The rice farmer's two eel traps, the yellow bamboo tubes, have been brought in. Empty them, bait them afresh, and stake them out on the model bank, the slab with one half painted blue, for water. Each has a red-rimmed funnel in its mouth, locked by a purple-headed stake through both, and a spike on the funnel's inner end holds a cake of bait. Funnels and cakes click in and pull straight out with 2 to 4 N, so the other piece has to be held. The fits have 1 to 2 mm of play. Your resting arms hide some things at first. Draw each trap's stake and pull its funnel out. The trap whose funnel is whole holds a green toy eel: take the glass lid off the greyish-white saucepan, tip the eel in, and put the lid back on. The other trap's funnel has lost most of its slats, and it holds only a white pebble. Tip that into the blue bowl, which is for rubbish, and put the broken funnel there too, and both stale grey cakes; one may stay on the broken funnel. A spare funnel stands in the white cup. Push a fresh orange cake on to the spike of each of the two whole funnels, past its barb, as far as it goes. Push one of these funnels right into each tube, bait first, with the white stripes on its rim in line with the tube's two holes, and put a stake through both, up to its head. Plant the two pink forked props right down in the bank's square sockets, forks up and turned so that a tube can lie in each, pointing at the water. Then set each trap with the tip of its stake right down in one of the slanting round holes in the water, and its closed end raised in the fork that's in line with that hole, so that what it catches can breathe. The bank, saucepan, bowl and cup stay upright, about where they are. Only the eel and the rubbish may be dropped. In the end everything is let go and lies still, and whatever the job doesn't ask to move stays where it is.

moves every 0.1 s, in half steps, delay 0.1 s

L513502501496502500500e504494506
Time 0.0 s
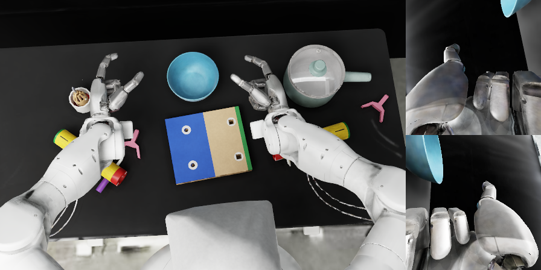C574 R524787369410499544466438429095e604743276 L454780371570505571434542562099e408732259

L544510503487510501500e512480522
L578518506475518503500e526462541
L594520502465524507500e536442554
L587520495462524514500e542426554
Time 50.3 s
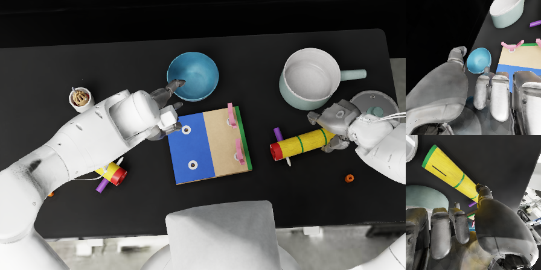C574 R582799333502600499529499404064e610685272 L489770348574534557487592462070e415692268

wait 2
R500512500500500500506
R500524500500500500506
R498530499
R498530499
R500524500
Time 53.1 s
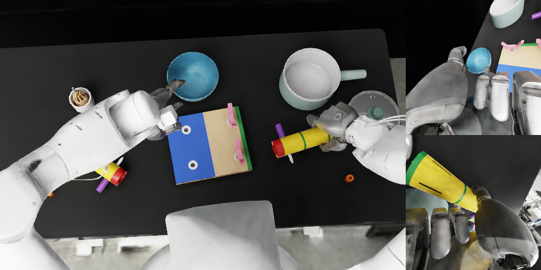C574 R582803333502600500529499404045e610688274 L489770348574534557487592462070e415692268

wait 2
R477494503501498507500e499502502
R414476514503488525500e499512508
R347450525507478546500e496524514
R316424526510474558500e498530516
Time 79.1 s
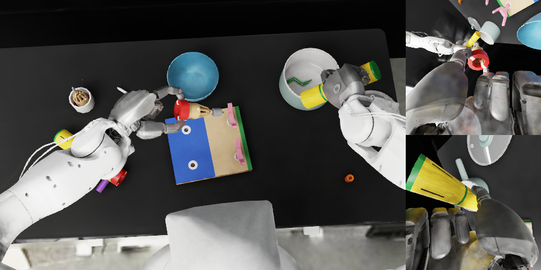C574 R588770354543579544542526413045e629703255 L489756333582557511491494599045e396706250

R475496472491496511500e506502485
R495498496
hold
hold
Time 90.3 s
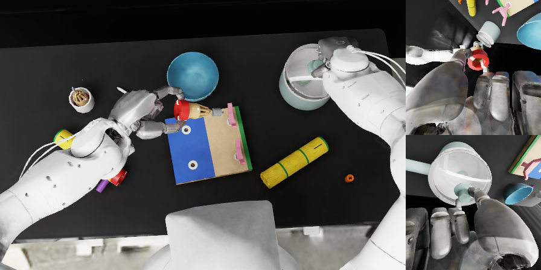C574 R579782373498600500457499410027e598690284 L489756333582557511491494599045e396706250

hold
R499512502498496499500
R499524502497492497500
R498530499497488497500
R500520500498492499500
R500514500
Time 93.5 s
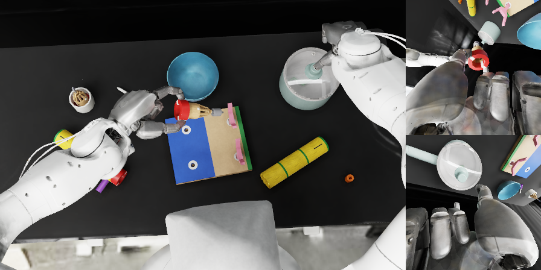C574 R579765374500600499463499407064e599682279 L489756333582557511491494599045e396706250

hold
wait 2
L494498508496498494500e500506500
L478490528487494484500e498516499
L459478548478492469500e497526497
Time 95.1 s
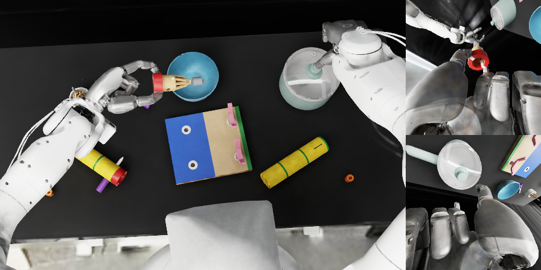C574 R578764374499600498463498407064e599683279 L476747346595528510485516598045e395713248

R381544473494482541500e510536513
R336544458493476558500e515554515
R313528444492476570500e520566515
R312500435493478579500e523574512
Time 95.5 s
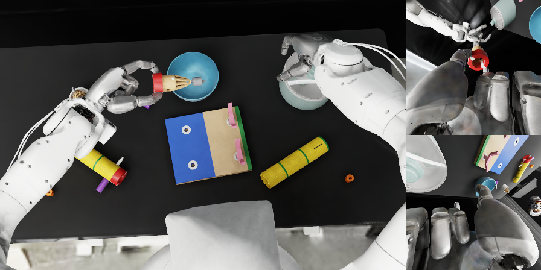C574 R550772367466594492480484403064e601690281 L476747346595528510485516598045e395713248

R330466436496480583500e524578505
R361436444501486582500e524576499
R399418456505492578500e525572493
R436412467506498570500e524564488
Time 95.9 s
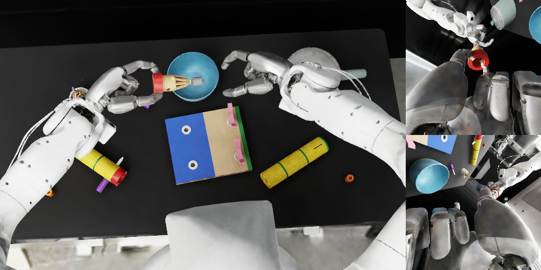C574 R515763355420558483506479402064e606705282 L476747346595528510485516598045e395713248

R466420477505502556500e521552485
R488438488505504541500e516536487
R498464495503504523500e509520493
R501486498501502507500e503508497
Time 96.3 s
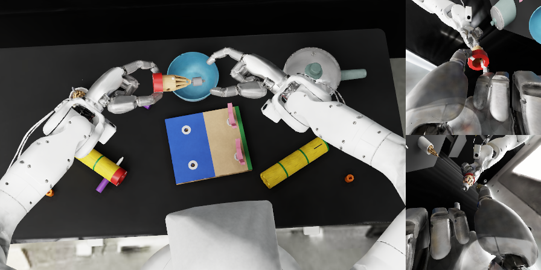C574 R508747351404524486511487402064e610715280 L476747346595528510485516598045e395713248

hold
hold
hold
hold
R487504499500498500476
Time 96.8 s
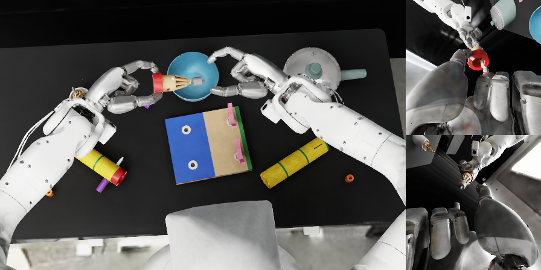C574 R508747351404523486511487401064e610716280 L476747346595528510485516598045e395713248

R477508497501498503476
R474508496501498503490
R477506497
R479504498
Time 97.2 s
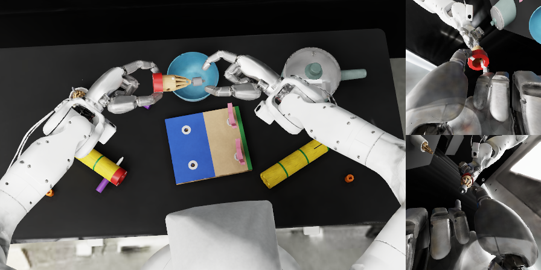C574 R503748350404523485513488402040e608717282 L476747346595528510485516598045e395713248

R481504499500498500500
R484504498
R484504498
R486504498501498503500e492516503
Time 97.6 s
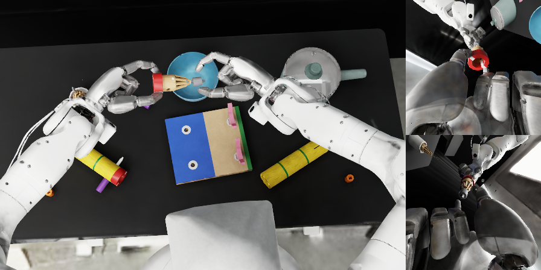C574 R500749349404523484514488402040e606718283 L476747346595528510485516598045e395713248

R487504499e495516502
R492504499
R496500500500500500468
R500500500500500500468
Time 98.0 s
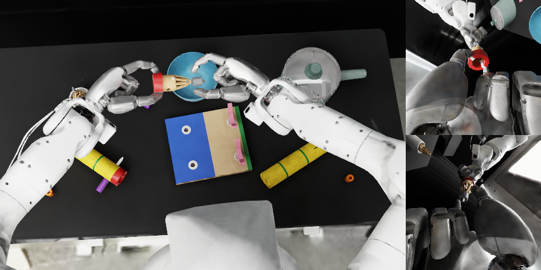C574 R498750349404522483515488402022e605720284 L476747346595528510485516598045e395713248

R500500500500500500489
hold
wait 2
R504500502 L496500500
R508502501 L492498499
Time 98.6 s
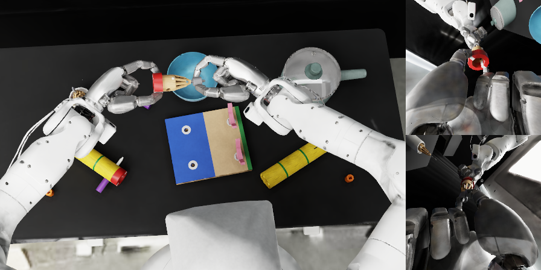C574 R498750349404522483515488402015e605720284 L476747346595528510485516598045e395713248

R510502502 L491498501
R513502505 L488500502
R514502508 L486500503
R514504508 L485498505
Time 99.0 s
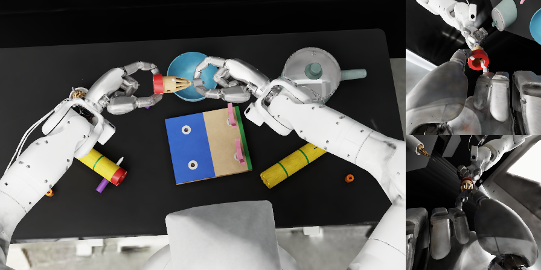C574 R498750348404521481517488402015e605720283 L476747345596528507488517598045e395713248

R516504509 L482498506
R518504509 L481500505
R520504510e513512490 L479500504
R509502499e508512492 L489498500
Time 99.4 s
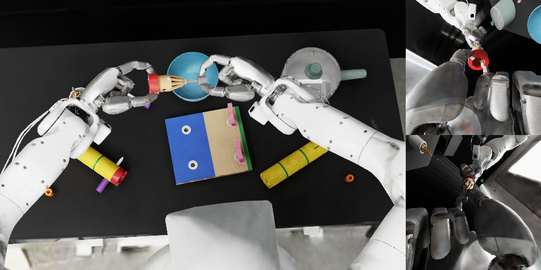C574 R501750350404522483515488402015e606720282 L473746346595528509486516598045e394713247

R509504499 L491498501
R506500500 L493498501
R506500500 L493498501
R504500500 L494500500
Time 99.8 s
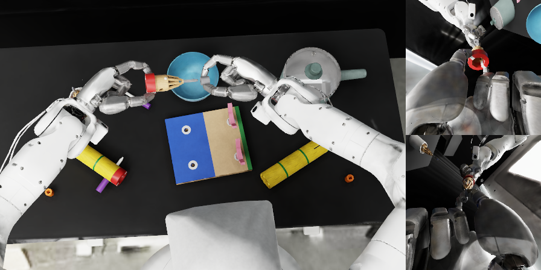C574 R503750350404522483515488402015e607721282 L471746346595528509486516598045e394712246

hold
hold
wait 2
R497514503500500496500e494500504
R484550513501500481500e478502517
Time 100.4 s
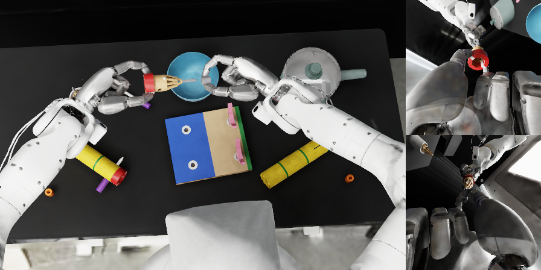C574 R503752350404523483515488402015e605721283 L471746346595528510485516598045e394712246

R469596522502498464500e453504530
R462630530504496450500e431506541
R463650537508494438500e413506544
R470650542514494430500e400506543
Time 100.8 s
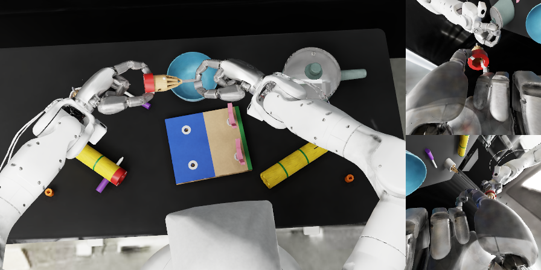C574 R497777357419556483512487402015e593722289 L471746346595528510485516598045e394712246

R479634550521496429500e395506534
R486606559526496431500e392506527
R492574562530496437500e398504516
R492542557530498448500e412502509
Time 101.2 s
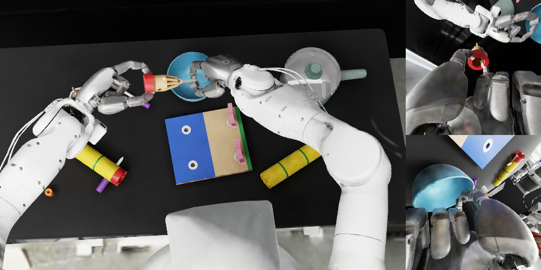C574 R496800370459591496510500401015e574723295 L471746346595528510485516598045e394712246

R493518549527500461500e434500503
R492504529518498477500e459500500
R496500509506498492500e485500500
hold
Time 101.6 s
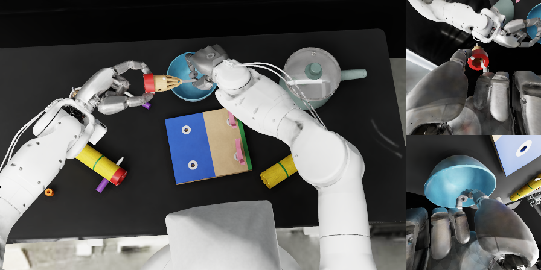C574 R495802377477597508512511401015e563723296 L471746346595528510485516598045e394712246

hold
hold
hold
R500500500500500500530
R500500500500500500530
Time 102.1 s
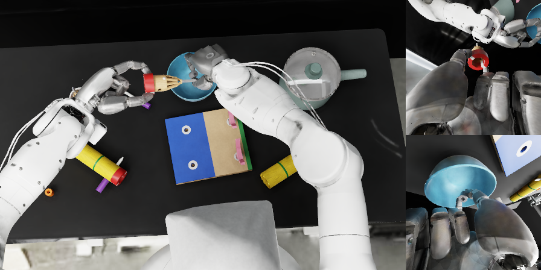C574 R495802377477597508512511401024e563723296 L471746346595528510485516598045e394712246

R500500500500500500517
hold
hold
hold
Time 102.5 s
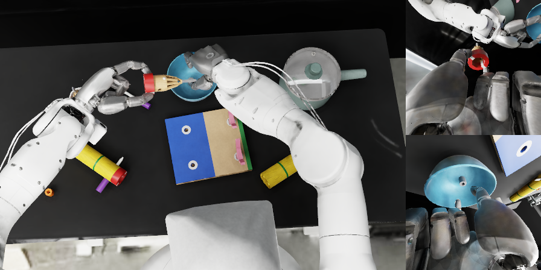C574 R495802377477597508512511401039e563723296 L471746346595528510485516598045e394712246

hold
R500488500500500500521
R500476500500500500521
R499470502500502500511
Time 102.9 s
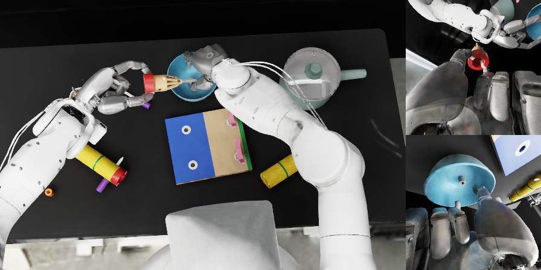C574 R495800376477597508513511401054e563722296 L471746346595528510485516598045e394712246

R499470502
R500470500
R502470501
R502472501
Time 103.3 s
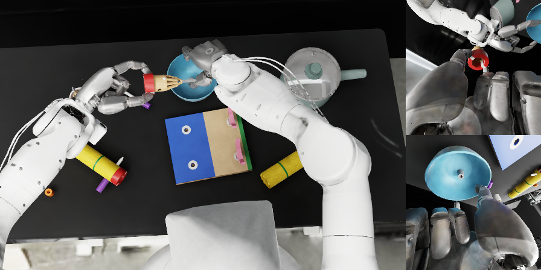C574 R495793376477597508512511401060e565717296 L471746346595528510485516598045e394712246

R501472503
R500472500
R500470500
R502482501
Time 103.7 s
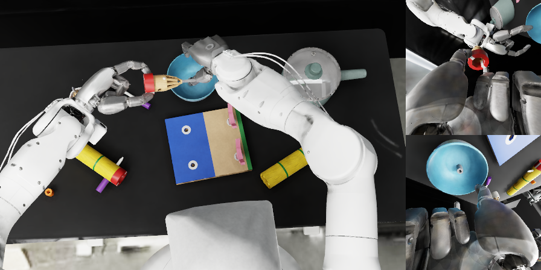C574 R495787376477597508512511401060e567714296 L471746346595528510485516598045e394712246

R501494503
hold
hold
hold
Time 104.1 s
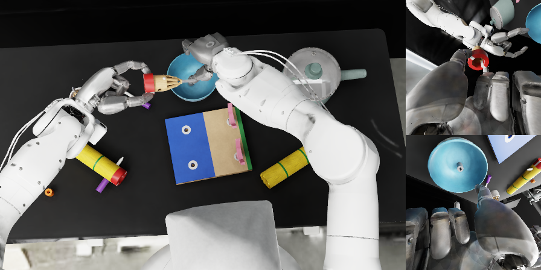C574 R495786377477597508512511401060e568712296 L471746346595528510485516598045e394712246

hold
R506502496501498498500e504496500
R529506493504494491500e515482500
R563512489507490483500e528464496
R596518481508488475500e538450492
R629522471506488470500e548438488
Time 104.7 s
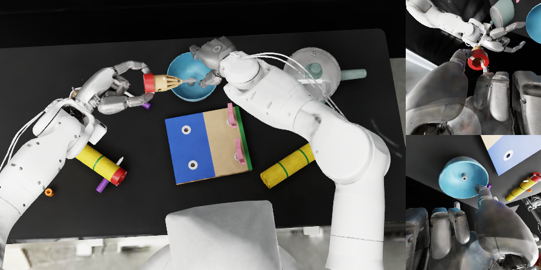C574 R507790373488599510520512403060e573706295 L471746346595528510485516598045e394712246

R656526458501490470500e553432481
R674528444497492471500e558432474
R681526428491496475500e559434466
R673522416489500480500e557440463
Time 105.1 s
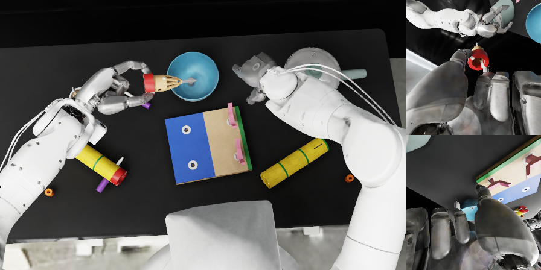C574 R538795363506599508528506404060e582694291 L471746346595528510485516598045e394712246

R652518409488504486500e551448460
R621512412486506492500e543458464
R586508427489506495500e534470471
R549502455494504498500e520482482
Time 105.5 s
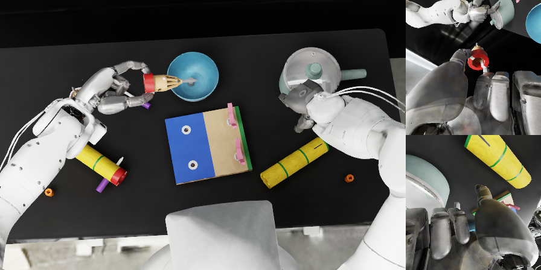C574 R569800342516599497525493403060e592684284 L471746346595528510485516598045e394712246

R518500483e508492492
hold
hold
hold
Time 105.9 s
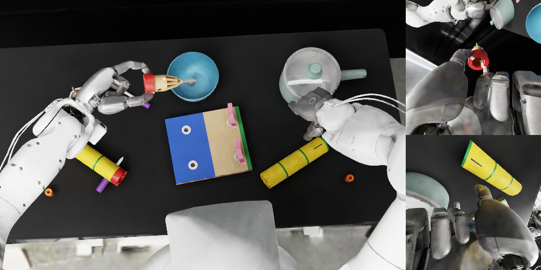C574 R571800340516599496524492403060e595682281 L471746346595528510485516598045e394712246

hold
R512500496e506498496
R541504480502508501500e516494487
R575510455505516504500e529488477
R598512435506524507500e540486467
R604512415506528507500e547486459
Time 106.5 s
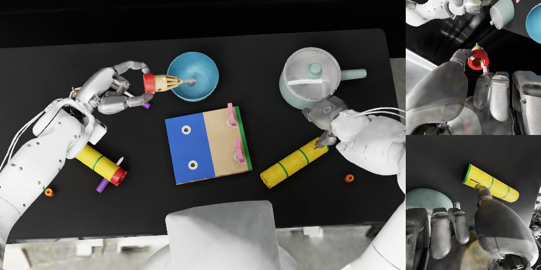C574 R583801333514599497516494401060e599681278 L471746346595528510485516598045e394712246

R593510402504532510500e549488455
R574508399505534513500e547492455
R556506406505532513500e541496459
R536504424504524512500e531498467
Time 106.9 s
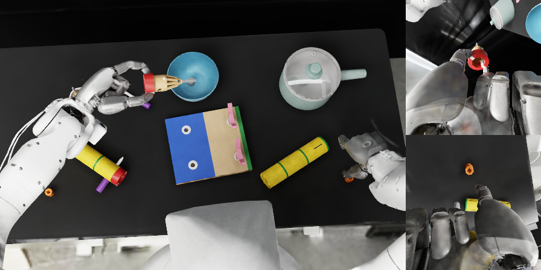C574 R601804312506600498493498400060e608679270 L471746346595528510485516598045e394712246

R517502455501516507500e517500479
R504500484501506503500e508500492
hold
hold
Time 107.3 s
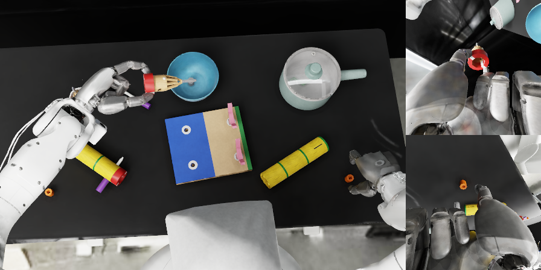C574 R604804304501600499484499401060e612679266 L471746346595528510485516598045e394712246

hold
hold
R500508500500488500480
R500516500500476500480
R498520499500474500492
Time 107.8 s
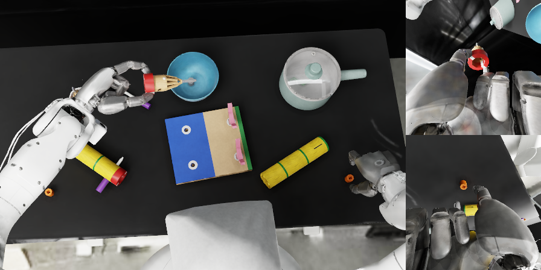C574 R605805304501600499490499400046e612680266 L471746346595528510485516598045e394712246

R498518499500474500500
R498518499500474500500e521522491
R498520499500474500500e528524485
R500524500500486500500
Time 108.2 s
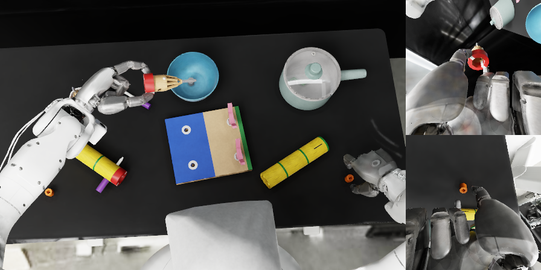C574 R604809305501600500513500401041e615685267 L471746346595528510485516598045e394712246

R501526498
R501526498e523526486
R498524499e528526479
R500520500
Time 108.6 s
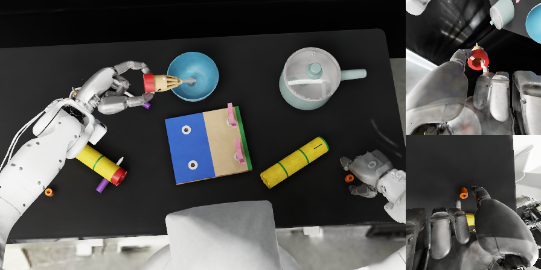C574 R604814305502600500514499401041e618689266 L471746346595528510485516598045e394712246

R501512498
R501506498498500499481
R500504500500500500481e512508486
R500502500500500500479e512506486
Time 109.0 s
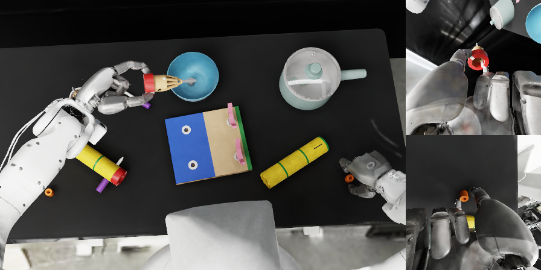C574 R604816305502600499514499401026e620692265 L471746346595528510485516598045e394712246

R499500502500502500488
hold
hold
hold
